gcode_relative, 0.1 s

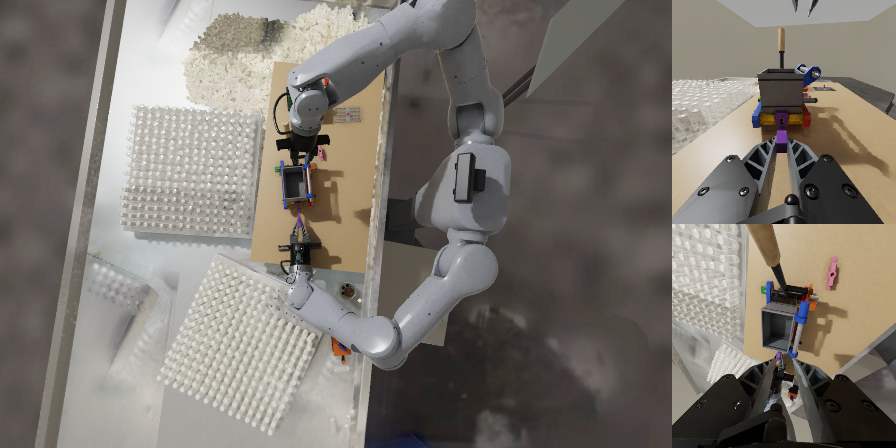R 456 -50 286, 9 40 -91, -93 -29 -22, 22. L 465 115 116, 18 -94 -29, -98 -19 0, 9. Camera 334 175 1167, 1 -7 -100, -99 -10 0

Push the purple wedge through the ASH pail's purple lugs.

T1 G91 G1 X-0.3 Y2.8 Z-2.0 A0.5 B0.4 C-2.9 S21.9
T2 G91 G1 X0.0 Y0.0 Z0.0 A0.0 B0.0 C0.0 S0.0
